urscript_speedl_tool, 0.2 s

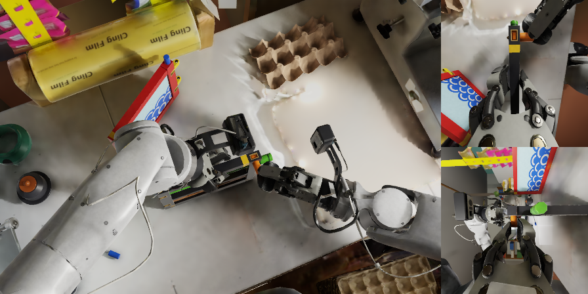R 81 915 241, -94 -1 34, -2 100 -2, 12. L -1 912 244, 46 87 17, 34 0 -94, 19. Camera 1063, 0 95 30, 100 0 0

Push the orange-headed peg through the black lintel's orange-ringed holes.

speedl(in_tool([0.000, 0.000, 0.000, 0.00, 0.00, 0.00]), a=5) # right
rq_move(198) # right
speedl(in_tool([0.003, 0.007, 0.003, -0.02, 0.01, 0.01]), a=5) # left
rq_move(245) # left
